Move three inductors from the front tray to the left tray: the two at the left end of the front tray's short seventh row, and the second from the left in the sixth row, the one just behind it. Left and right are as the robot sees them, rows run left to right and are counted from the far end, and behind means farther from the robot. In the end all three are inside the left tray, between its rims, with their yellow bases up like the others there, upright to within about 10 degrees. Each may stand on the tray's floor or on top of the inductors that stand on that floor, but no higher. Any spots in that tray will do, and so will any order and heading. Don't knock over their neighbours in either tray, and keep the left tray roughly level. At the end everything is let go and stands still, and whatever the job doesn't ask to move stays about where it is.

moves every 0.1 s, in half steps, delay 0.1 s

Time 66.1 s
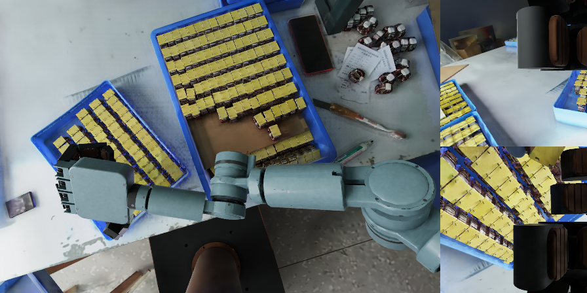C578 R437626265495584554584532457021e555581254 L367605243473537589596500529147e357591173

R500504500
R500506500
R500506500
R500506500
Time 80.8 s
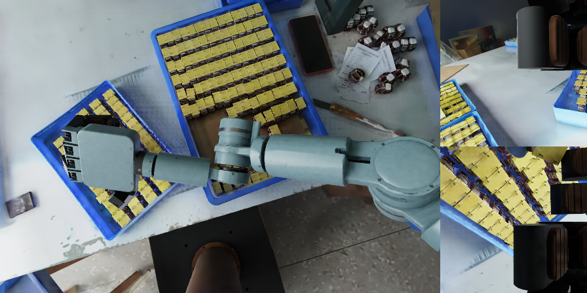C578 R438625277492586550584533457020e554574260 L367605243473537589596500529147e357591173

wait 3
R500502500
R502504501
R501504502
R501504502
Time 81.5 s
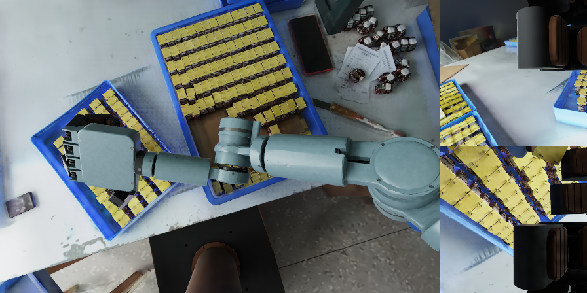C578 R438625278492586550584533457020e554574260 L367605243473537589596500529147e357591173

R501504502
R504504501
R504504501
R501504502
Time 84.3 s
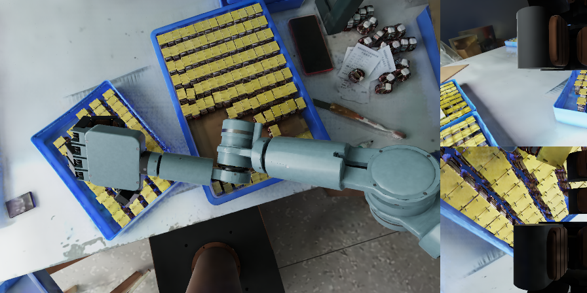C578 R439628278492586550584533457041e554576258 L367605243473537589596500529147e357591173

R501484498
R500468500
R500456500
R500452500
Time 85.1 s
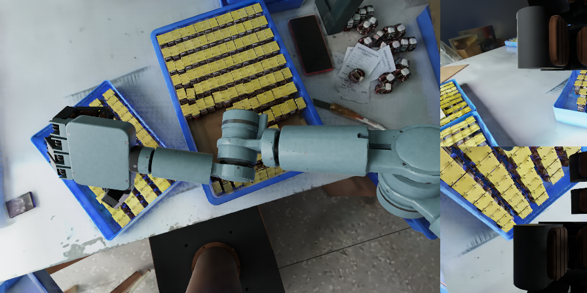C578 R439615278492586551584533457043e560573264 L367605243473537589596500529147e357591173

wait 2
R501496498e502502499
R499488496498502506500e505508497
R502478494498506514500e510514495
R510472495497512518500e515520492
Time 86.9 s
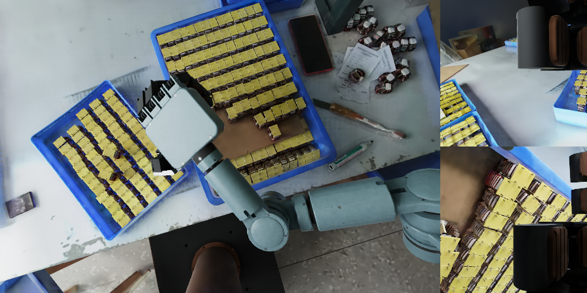C578 R479619295523590537529529409044e575590252 L367605243473537589596500529147e357591173

R511508499e502502499
hold
hold
hold
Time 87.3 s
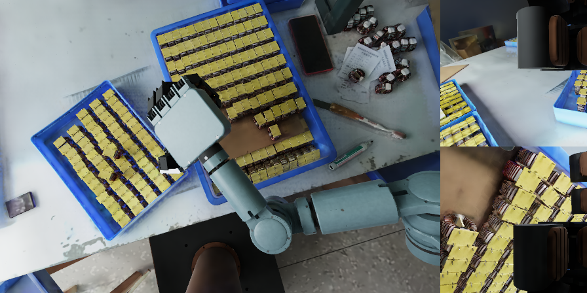C578 R480620295524591535528529408044e577591252 L367605243473537589596500529147e357591173

hold
R511508512502502494500e505500504
R537522531506502485500e522498511
R542524535506500485500e530496511
R522512519502500492500e517498507
R503502503
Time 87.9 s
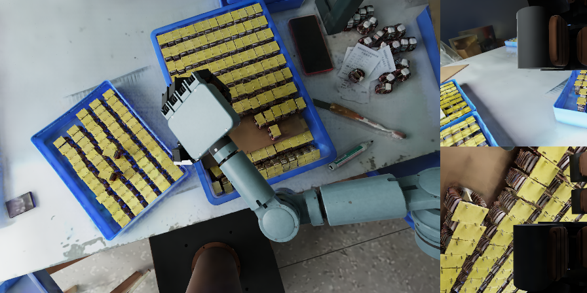C578 R487624300532587538530529409044e580590253 L367605243473537589596500529147e357591173

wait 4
R500500500
R499502502
R498504501
R498504499
R498504499
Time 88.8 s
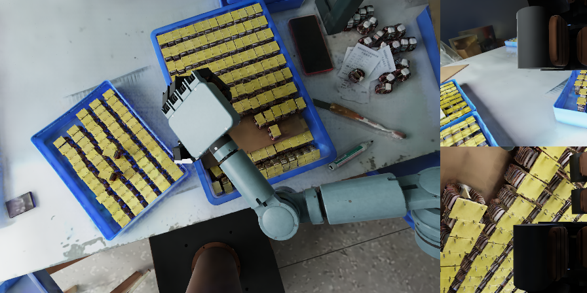C578 R487624300532587538530529409044e580590253 L367605243473537589596500529147e357591173

R500504500
R500504500
R500506500
R500506500
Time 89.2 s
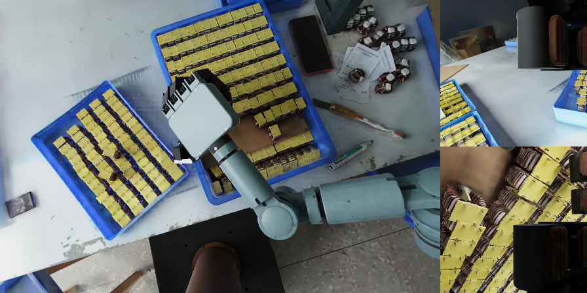C578 R487625300532587538530529409044e580590253 L367605243473537589596500529147e357591173

R500504500
R500504500
R500506500
R500506500
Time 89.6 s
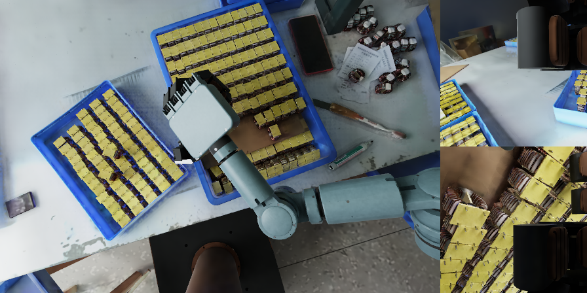C578 R487626300532587538530529409044e580591253 L367605243473537589596500529147e357591173

R500504500
R500500500
hold
hold
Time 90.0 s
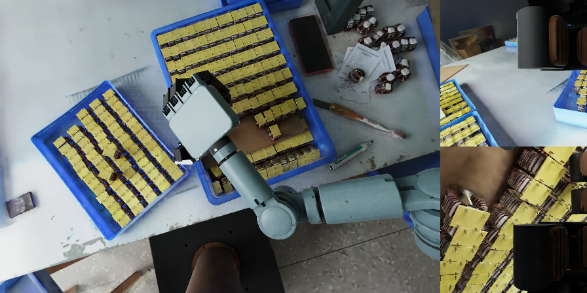C578 R487626300532587538530529409044e580591253 L367605243473537589596500529147e357591173

hold
R498502501500500500493
R498502501500500500493
R498502501
R495502503
hold
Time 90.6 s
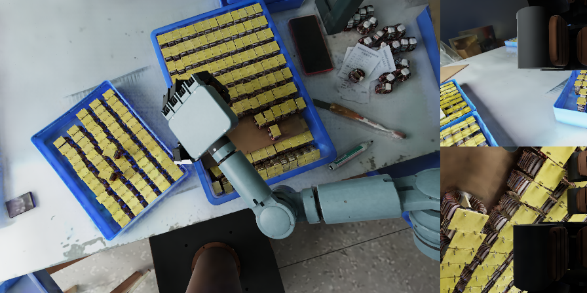C578 R486627300532587538530529409038e579591253 L367605243473537589596500529147e357591173

R500500500
R501502498
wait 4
R499500502500500500490
R498500506500500500490
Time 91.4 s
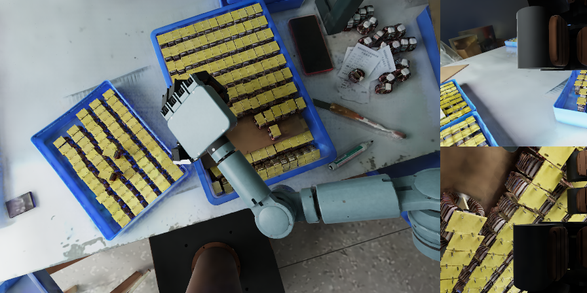C578 R486627301532587538530529409031e579591253 L367605243473537589596500529147e357591173

R499500504500500500488
R500500500500500500490
hold
hold
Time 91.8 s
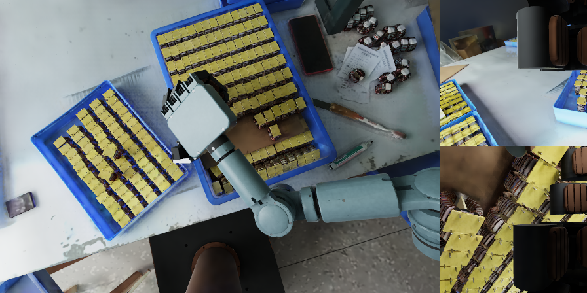C578 R486627301532587538530529409020e579590253 L367605243473537589596500529147e357591173

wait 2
R500494500
R500488500
R500476500
R500466500
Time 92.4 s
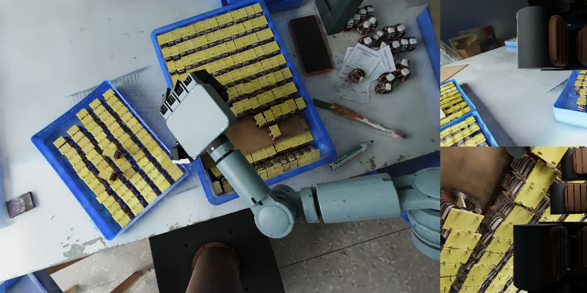C578 R486625301532587538530529409020e579590253 L367605243473537589596500529147e357591173

R498456499
R498448499
R490454497
R481466494
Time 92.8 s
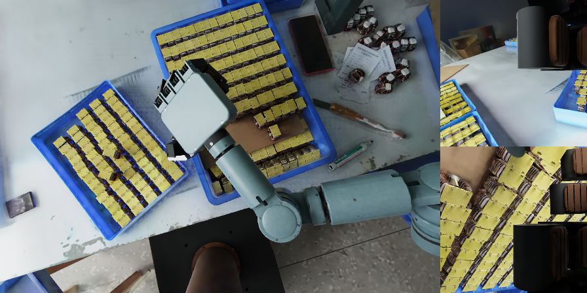C578 R485615301532587538530529409020e579589255 L367605243473537589596500529147e357591173

R487482496
R496494499
hold
hold
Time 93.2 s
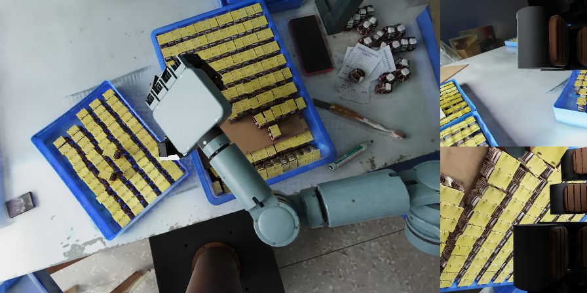C578 R483612300532587538530529409020e577588256 L367605243473537589596500529147e357591173

R496498501e498500501
R485494500501496502500e495496503
R474490497504492507500e494494507
R464486496505490510500e489490509
R454482493507488512500e484488512
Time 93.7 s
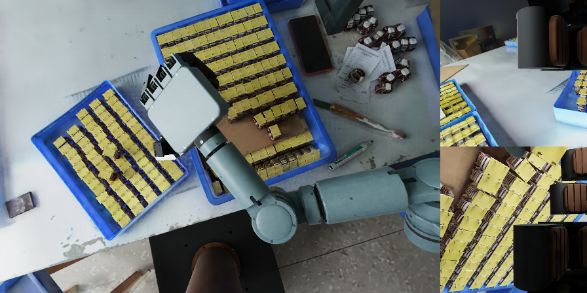C578 R478610300525588541533532411020e576587257 L367605243473537589596500529147e357591173

R447478489509484513500e482484513
R440478485509480513500e479482515
R434480483507476512500e477480514
R433482479507474510500e477476516
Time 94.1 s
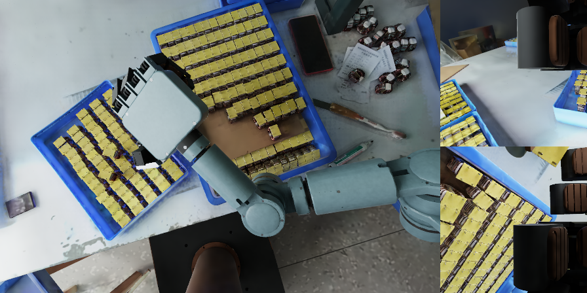C578 R464606296508588548542540419020e571583260 L367605243473537589596500529147e357591173

R436486475508472509500e474474517
R437492471507470506500e473472515
R441498473508470502500e471472514
R447506474506470500500e471470513
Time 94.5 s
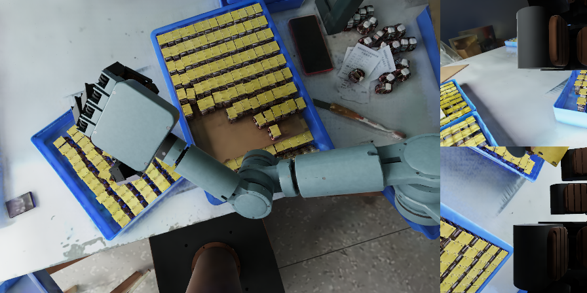C578 R450604289491586551557546432020e566577263 L367605243473537589596500529147e357591173

R454514478504472495500e471470513
R461518483505474491500e472470511
R470522489505476489500e472470509
R478526498503480488500e474470509
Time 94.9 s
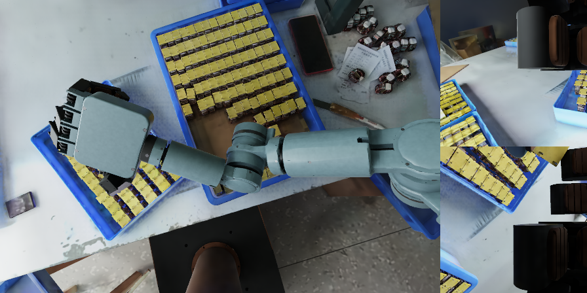C578 R442608285485585550571545445020e560572266 L367605243473537589596500529147e357591173

R484526504502484486500e475470507
R491524510503486484500e479474507
R495522517504490487500e482476505
R498520520504494487500e482478503
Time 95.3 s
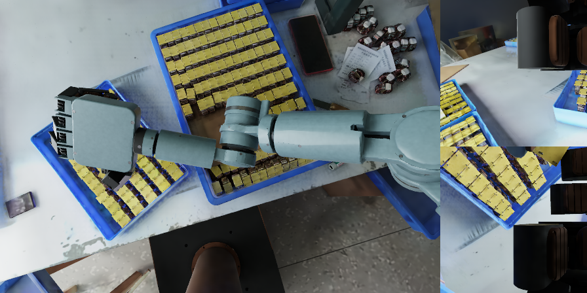C578 R439614286488587548582536456020e555565267 L367605243473537589596500529147e357591173

R499514518501494488500e487482502
R501510517503496490500e489486501
R502508515504498493500e493490502
R500504508e496494501
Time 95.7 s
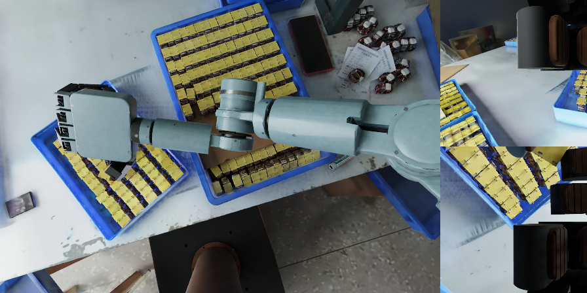C578 R439617289493587549586530459020e553562268 L367605243473537589596500529147e357591173

R501500504e498498499
hold
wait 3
R501518502e494510492
R506548508e484528475
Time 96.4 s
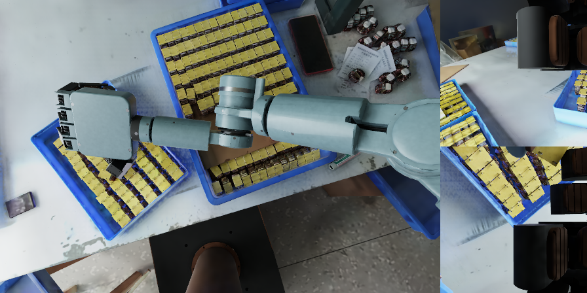C578 R439619290494587549586529459020e552562266 L367605243473537589596500529147e357591173

R508550507e483530472
R504524501e491514487
R501504498
hold
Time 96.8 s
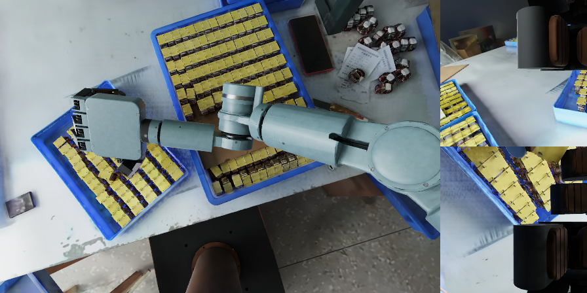C578 R440626291494587550587529459020e550566263 L367605243473537589596500529147e357591173

hold
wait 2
R500504500
R499504502
R500504500
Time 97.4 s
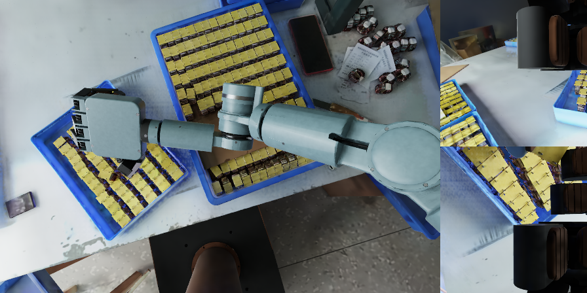C578 R440626291494587549586529459020e550566263 L367605243473537589596500529147e357591173

R500504500
R500506500
R500504500
R500504500
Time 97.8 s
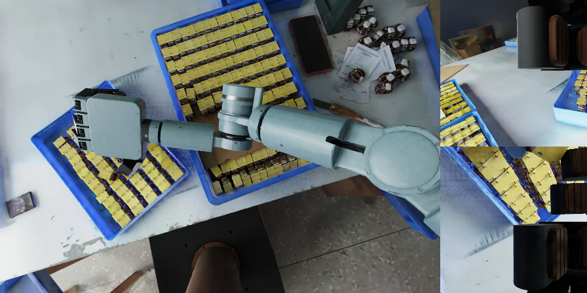C578 R440627291494587549586529459020e549567262 L367605243473537589596500529147e357591173

R500504500
R500504500
R501504498e505514491
R501504498e505514491
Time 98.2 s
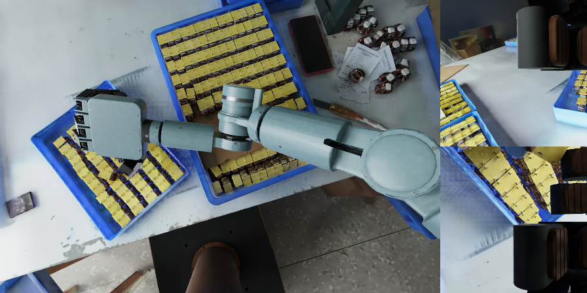C578 R440627291494587550587529459020e549567261 L367605243473537589596500529147e357591173

R500504500
R499504502
R498506499
R500500500
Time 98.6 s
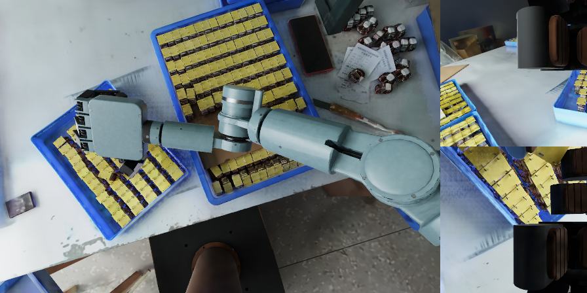C578 R440628291493587549586530459019e549569260 L367605243473537589596500529147e357591173

R500500500
hold
hold
hold
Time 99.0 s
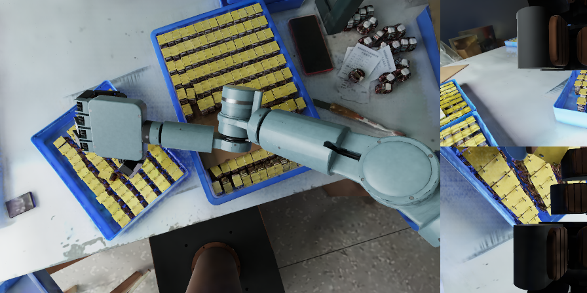C578 R440628291493587549586530459019e549569260 L367605243473537589596500529147e357591173

R500500500500500500511
R500500500500500500511
hold
hold
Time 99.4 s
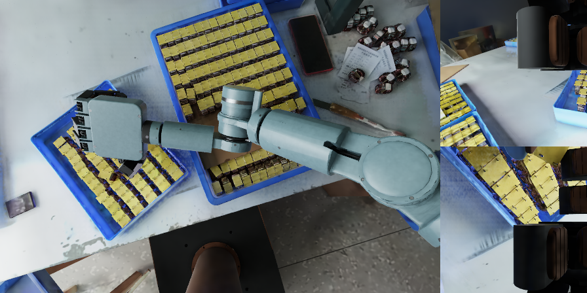C578 R440628291493587549586530459025e549569260 L367605243473537589596500529147e357591173

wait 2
R501500498500500500510
R502500499500500500510
R502500499500500500515
R504500499500500500511
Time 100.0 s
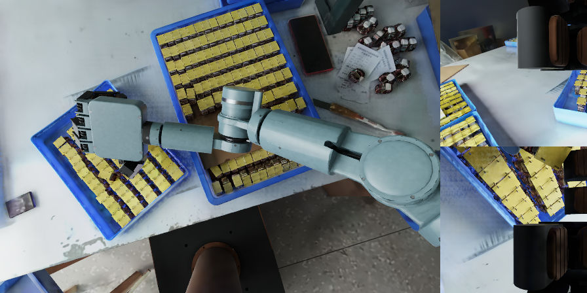C578 R440628290494587550586530459040e549569260 L367605243473537589596500529147e357591173

R502492499500500500505
R500484500
R500472500
R502462501
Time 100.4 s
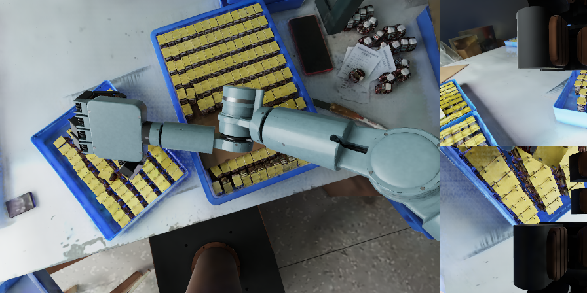C578 R440625290494586550587529460044e552568263 L367605243473537589596500529147e357591173

R502460501
R500460500e526494518
R500476500e517502507
R500492500
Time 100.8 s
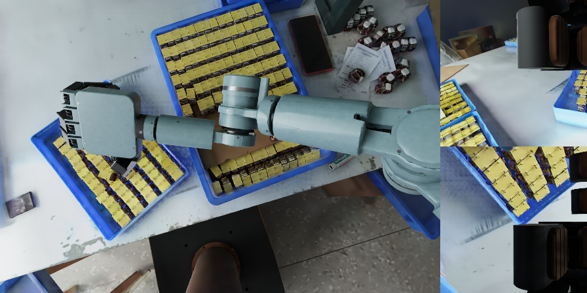C578 R440618290494587550586530459044e555565267 L367605243473537589596500529147e357591173

hold
hold
hold
hold
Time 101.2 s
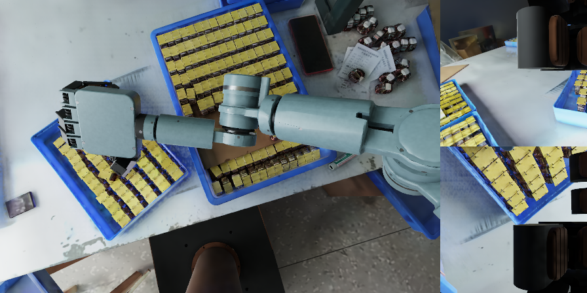C578 R440618290494587550586530459044e556565267 L367605243473537589596500529147e357591173

hold
hold
hold
hold
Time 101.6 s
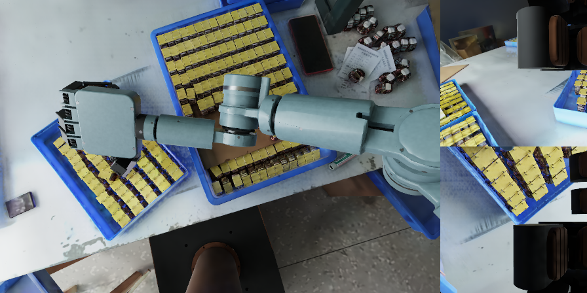C578 R440618290494586550587530460044e556565267 L367605243473537589596500529147e357591173

hold
hold
hold
hold
